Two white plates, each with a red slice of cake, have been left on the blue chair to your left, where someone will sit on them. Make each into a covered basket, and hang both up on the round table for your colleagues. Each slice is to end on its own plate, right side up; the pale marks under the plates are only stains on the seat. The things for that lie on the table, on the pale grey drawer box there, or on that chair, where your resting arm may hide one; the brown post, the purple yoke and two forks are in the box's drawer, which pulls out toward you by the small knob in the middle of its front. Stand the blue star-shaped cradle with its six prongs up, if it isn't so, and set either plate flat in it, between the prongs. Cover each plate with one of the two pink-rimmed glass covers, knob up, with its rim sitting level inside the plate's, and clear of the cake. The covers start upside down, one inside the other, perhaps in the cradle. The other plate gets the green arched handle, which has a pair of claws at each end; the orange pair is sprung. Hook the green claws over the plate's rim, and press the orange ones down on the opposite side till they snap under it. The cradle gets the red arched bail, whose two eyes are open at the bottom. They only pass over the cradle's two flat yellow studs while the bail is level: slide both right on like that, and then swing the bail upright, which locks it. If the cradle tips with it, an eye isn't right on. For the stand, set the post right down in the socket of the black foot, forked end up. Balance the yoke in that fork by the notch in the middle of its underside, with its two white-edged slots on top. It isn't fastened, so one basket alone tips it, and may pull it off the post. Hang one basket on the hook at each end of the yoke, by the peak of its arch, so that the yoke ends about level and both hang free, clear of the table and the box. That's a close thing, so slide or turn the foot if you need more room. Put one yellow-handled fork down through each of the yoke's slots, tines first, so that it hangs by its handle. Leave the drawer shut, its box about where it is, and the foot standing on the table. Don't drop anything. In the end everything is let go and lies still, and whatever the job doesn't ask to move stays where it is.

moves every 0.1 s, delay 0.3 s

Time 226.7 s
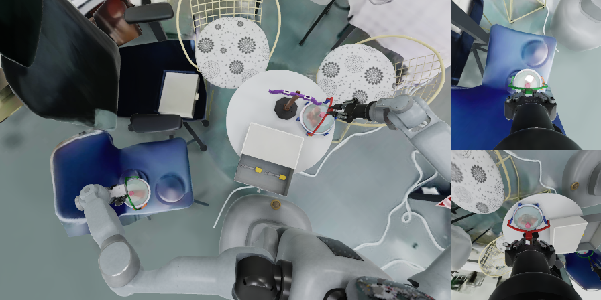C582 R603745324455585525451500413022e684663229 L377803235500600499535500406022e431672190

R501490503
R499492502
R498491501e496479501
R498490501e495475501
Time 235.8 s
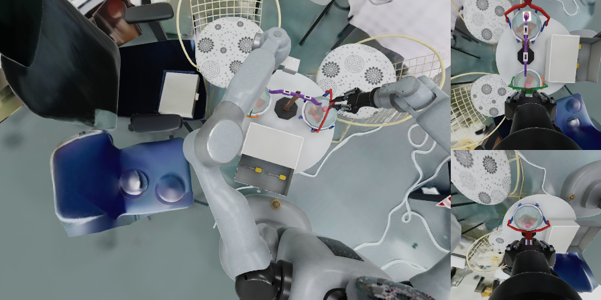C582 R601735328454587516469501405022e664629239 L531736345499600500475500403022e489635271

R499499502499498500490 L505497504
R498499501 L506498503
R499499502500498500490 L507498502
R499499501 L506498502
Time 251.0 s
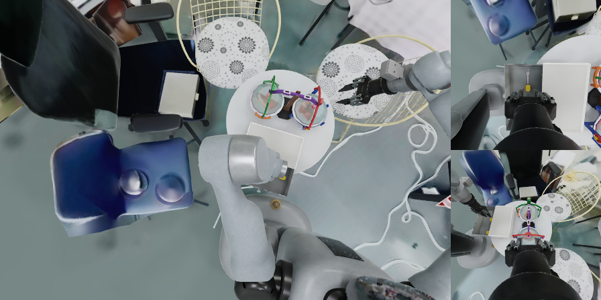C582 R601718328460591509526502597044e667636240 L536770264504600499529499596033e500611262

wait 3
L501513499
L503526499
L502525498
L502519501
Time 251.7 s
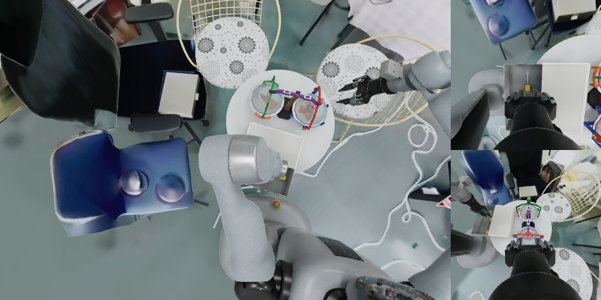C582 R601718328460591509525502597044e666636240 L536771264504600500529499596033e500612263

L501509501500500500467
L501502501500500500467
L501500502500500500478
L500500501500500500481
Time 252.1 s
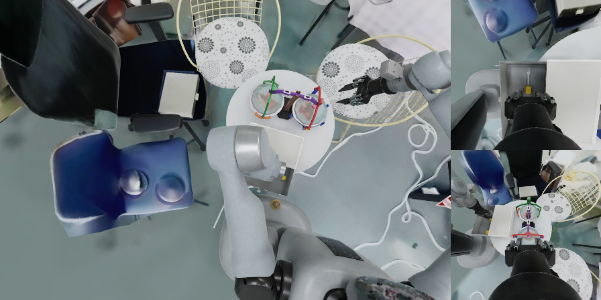C582 R601718328460591509525502597044e666636240 L537780264504600499529500596027e503620268

L500499500500500500481
L500499500500500500481
L500493500
L500487500
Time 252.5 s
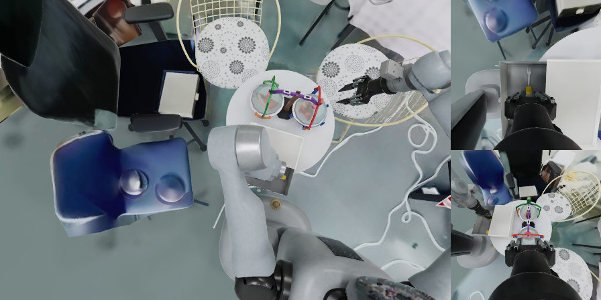C582 R601718328460591509525502597044e666636240 L537780264504600499529500596019e503620268

L500475499e488479485
L500466498e486471478
L501462499
L500463498
L500479498
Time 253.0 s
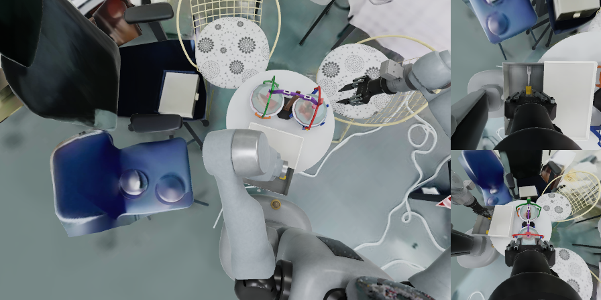C582 R601718328460591509525502597044e666636240 L537773264503600499529500596019e501614264

L500494498
L499500498
hold
hold
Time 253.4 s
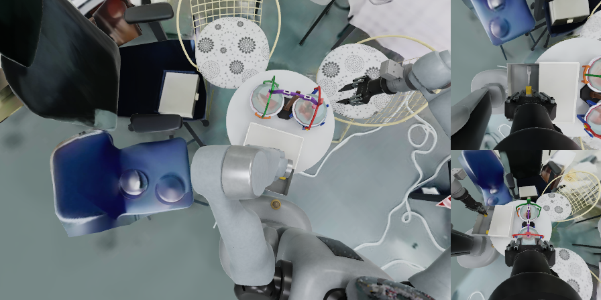C582 R601718328460591509525502597044e666636240 L537761264503600500529499596019e497604256

hold
L501489507502496494490
L503479515505493490490
L504479520507491488490
L505483520507490486490
L504485520506489486490
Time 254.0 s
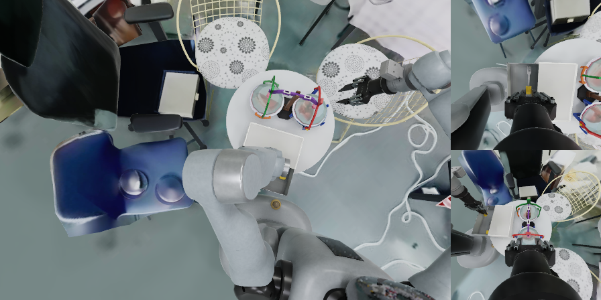C582 R601718328460591509525502597044e666636240 L537758266509600502525496597019e492603253

L504484521506490487490
L504484521507490486490
L504484521507490486490
L504485519507490486490
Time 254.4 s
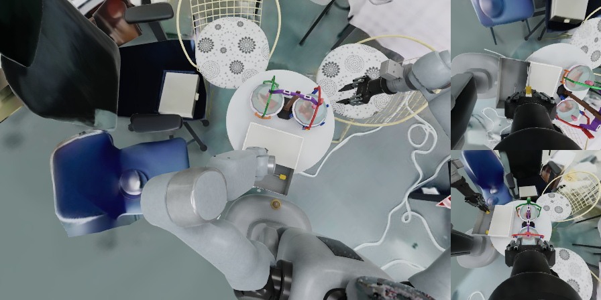C582 R601718328460591509525502597044e666636240 L539752274525596513511484598019e478602244

L504484521507490486490
L504484519506489487490e477512485
L504483521507489487490e479513487
L505484520507490486490
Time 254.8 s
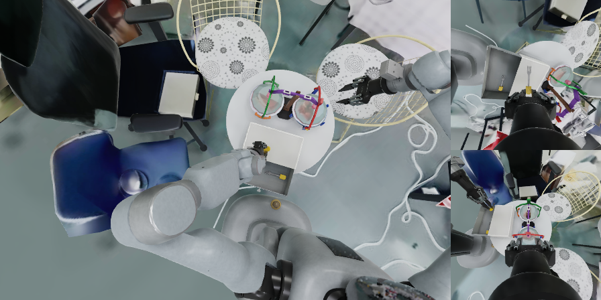C582 R601718328460591509525502597044e666636240 L541744285542586529490472596019e463607235

L505484520507490486490
L505483521507490486490
L506483521507490486490
L506484522507490487490
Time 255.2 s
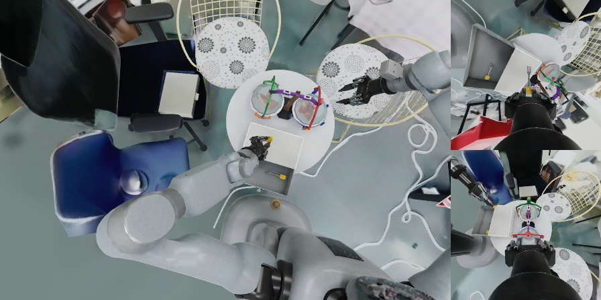C582 R601718328460591509525502597044e666636240 L543737294552572545469467589019e454614230

L507484522507490487490
L508482524507489486490
L508482524507489486490
L509482525507489487490
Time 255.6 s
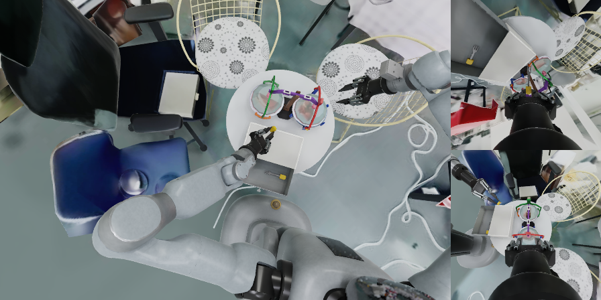C582 R601718328460591509525502597044e666636240 L545730303557556560450466579019e446624228

L509482526507489487490
L510480527507489487490
L511481527506489487490
L513480527506490487490
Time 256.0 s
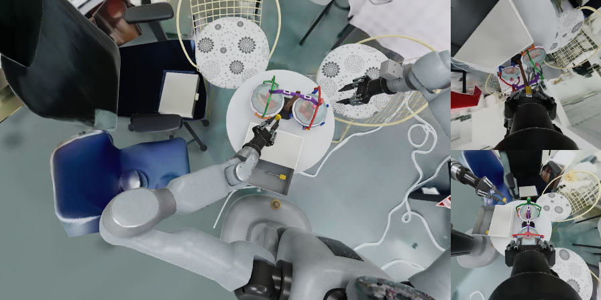C582 R601718328460591509525502597044e666636240 L549723313555537574431470566019e444636232

L513481527506489488490
L513481527506488488490
L514480526506489488490e520525528
L513481527506489488490e518529524
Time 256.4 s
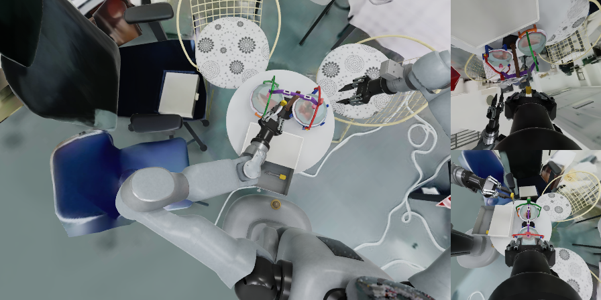C582 R601718328460591509525502597044e666636240 L552714325547520586416480550019e451641245

L512480529505487487490
L511491519503492492490
L507502509502497497490e504523506
L501508505e495527499
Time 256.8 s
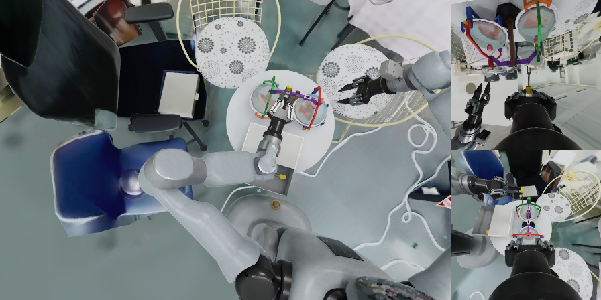C582 R601718328460591509525502597044e666636240 L556707336532505594406493533019e459650257

L498505505501498498490
L500502504501498498490
L501505503e498519499
L503504503501499498490e496523496
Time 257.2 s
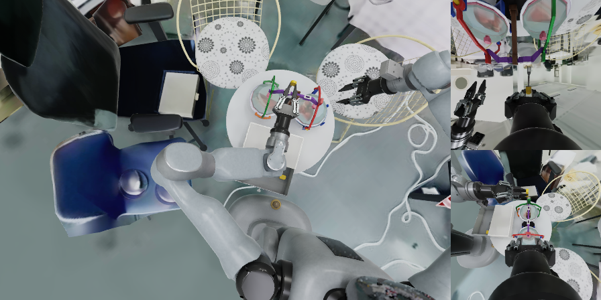C582 R601718328460591509525502597044e666636240 L559708340528502596404497528019e463658261

L498504504
L499501503
L501499501
hold
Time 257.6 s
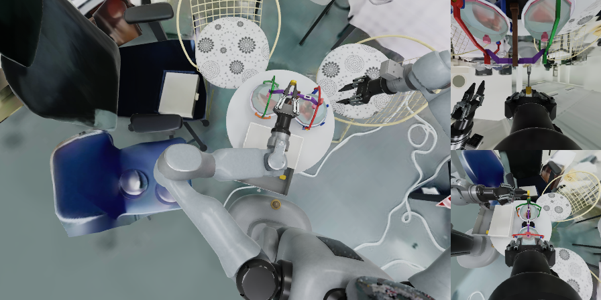C582 R601718328460591509525502597044e666636240 L559710341526500597403499526019e463664261

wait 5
L501500499499500498490
L501500498499500497490
L501503498
L501506498e496512495
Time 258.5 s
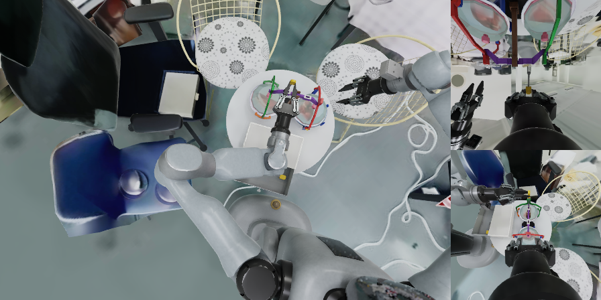C582 R601718328460591509525502597044e666636240 L559710341525500597403500525019e463665261

L501505500e495513495
L498503503
L498502503
L498503501
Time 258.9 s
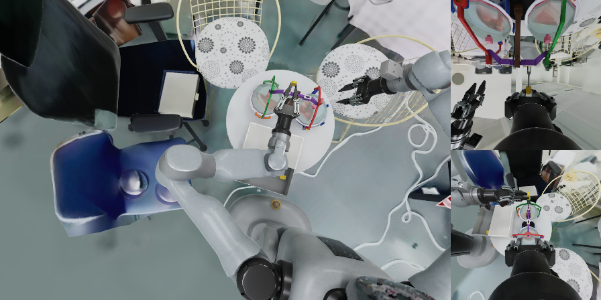C582 R601718328460591509525502597044e666636240 L560711340526500597403502526019e463667260

L499504500
L499504499
L500503499
hold
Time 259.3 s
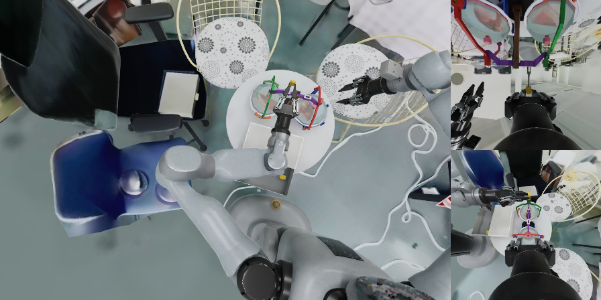C582 R601718328460591509525502597044e666636240 L560712341525500597403502525019e463669260

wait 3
L500512500
L500522500
L499518500
L499513501
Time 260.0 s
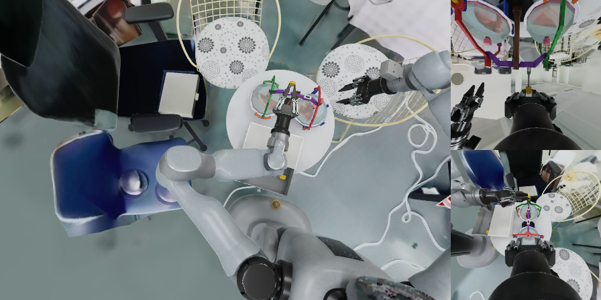C582 R601718328460591509525502597044e666636240 L560713341526500597403503526019e463670260

L500513501
L499515500
L499511500
L500509500
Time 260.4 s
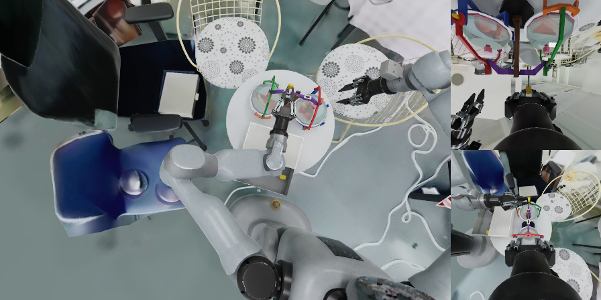C582 R601718328460591509525502597044e666636240 L560720341526500597403502526019e465673261

L500508500
L500507501
L500506501
L500506500
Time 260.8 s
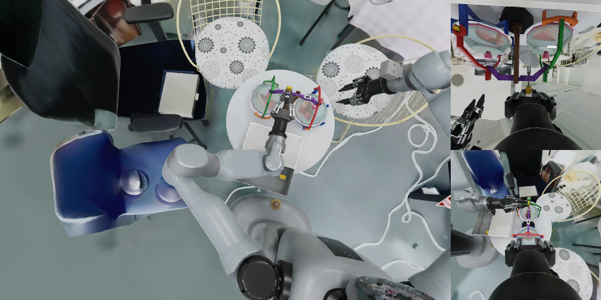C582 R601718328460591509525502597044e666636240 L560725341526500597403502526019e466675262

L500506500
L500504500
hold
hold
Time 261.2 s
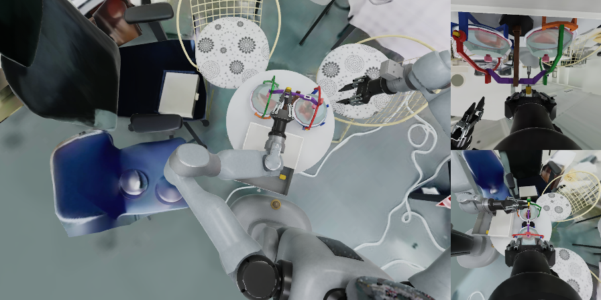C582 R601718328460591509525502597044e666636240 L560728341526500597403502526019e467677262

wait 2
L499500500500500500514
L499500500500500500514
L496495486500500500512
L492489473
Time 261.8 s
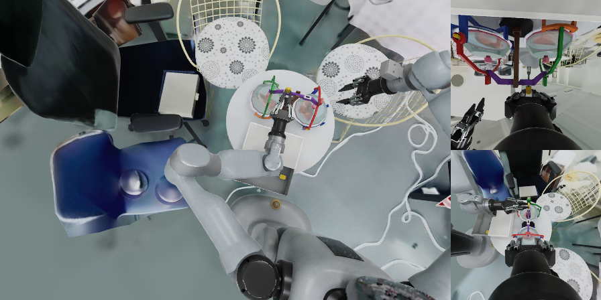C582 R601718328460591509525502597044e666636240 L560728341525500597403502525019e467677262

L495493478
L500498479497504505500
L501501474495508511500
L503507472493510513500
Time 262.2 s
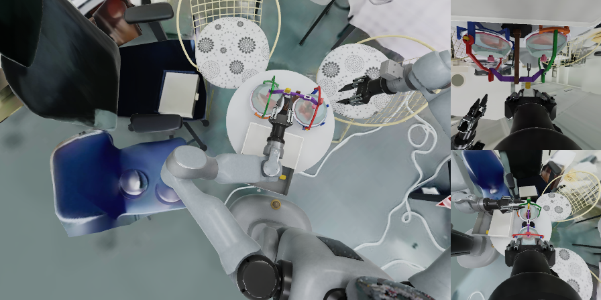C582 R602718328460591509525502597044e666636240 L558726335525500597403502525032e464676260

L506512475493511513500
L506514477493511513500
L504515477493511513500e490477492
L505514476493511513500e492477493
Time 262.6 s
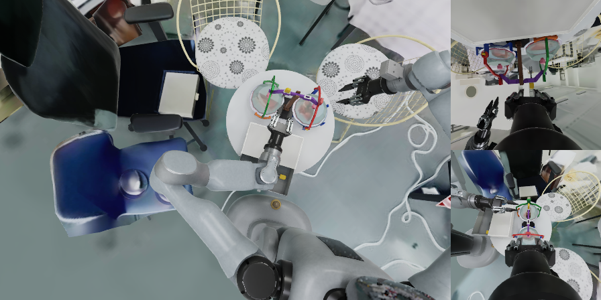C582 R602718328460591509525502597044e666636240 L560728325536512593408489537032e458670256

L505515476493511513500
L505515476493512513500
L504515476493512513500
L503513476493511512500
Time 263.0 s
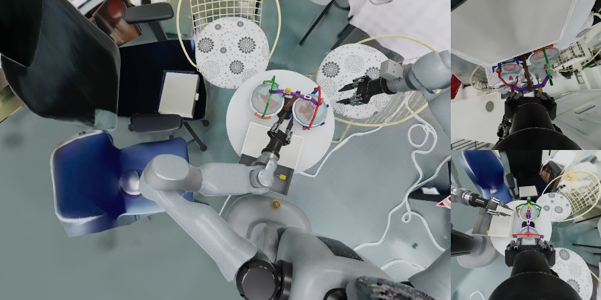C582 R602718328460591509525502597044e666636240 L563735316547529583419476554032e454662252

L503513475492511512500
L503512476493511512500
L503512476493511513500
L502512475493512513500
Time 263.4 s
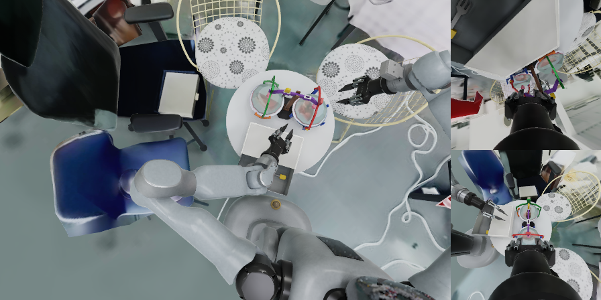C582 R602718328460591509525502597044e666636240 L564741307553545572434469568032e451656249

L504510474493512512500
L502511474493512512500e511479507
L503509474493512512500e514477510
L500510474493512513500
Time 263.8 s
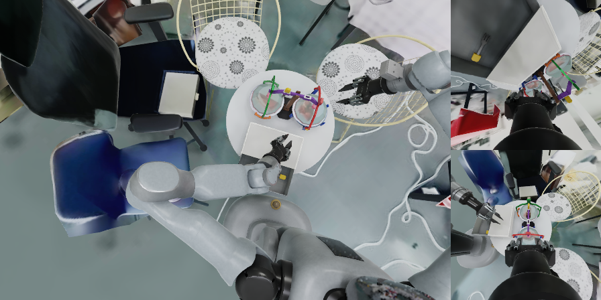C582 R602718328460591509525502597044e666636240 L565748295553565555455466583032e451649248

L500509473493512513500
L499508473493512513500
L500507472493512513500
L500507473493512513500e535471517
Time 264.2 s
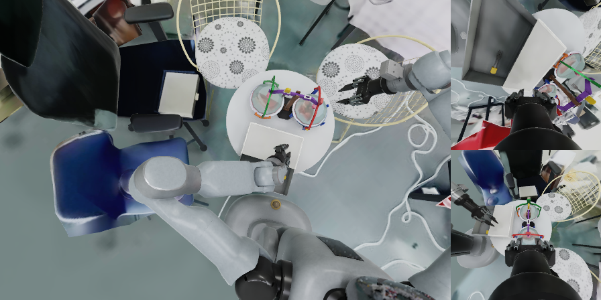C582 R602718328460591509525502597044e666636240 L566752286549578540474468591032e456642251

L500507473493512513500e542467518
L497508474494512514500
L496509473494512514500
L499511477494511513500e555476515
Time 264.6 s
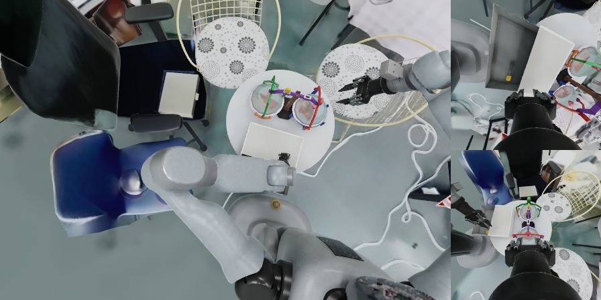C582 R602718328460591509525502597044e666636240 L566757272536591521499477597032e469632258

L500513483495509511500e559476513
L498512490497507509500
L498511492497504507500
L499510493497503505500e534492504
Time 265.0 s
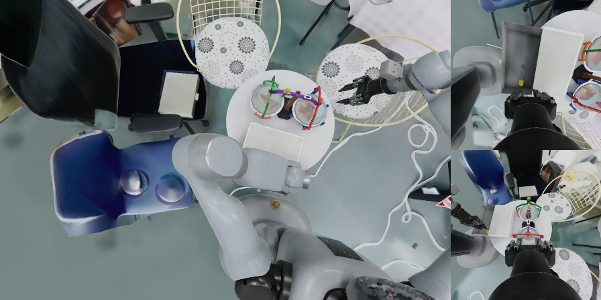C582 R602718328460591509525502597044e666636240 L565762261520598508519489598032e488622265

L500509495498503504500e534490502
L498507498499503504500
L499506497499502503500
L499505497499502503500
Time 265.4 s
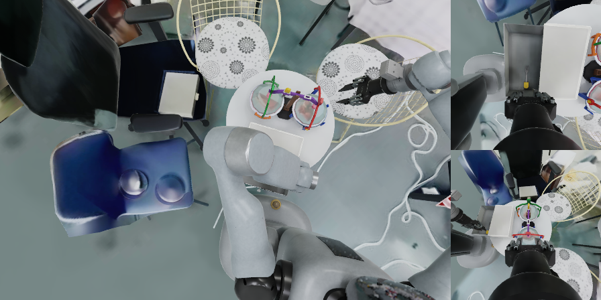C582 R602718328460591509525502597044e666636240 L564766257511599502526495596032e503619268

L500505497498502503500
L501505497498502503500
L501504498
L500502498
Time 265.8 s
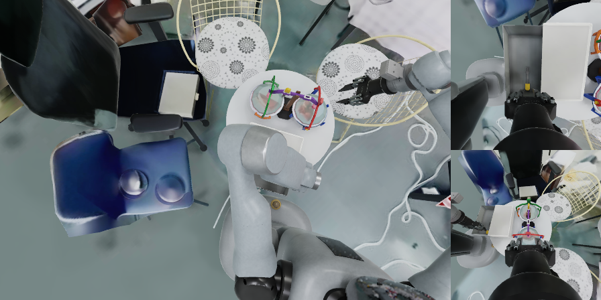C582 R602718328460591509525502597044e666636240 L564769256507600500530498595032e509619269

hold
hold
hold
L501513500
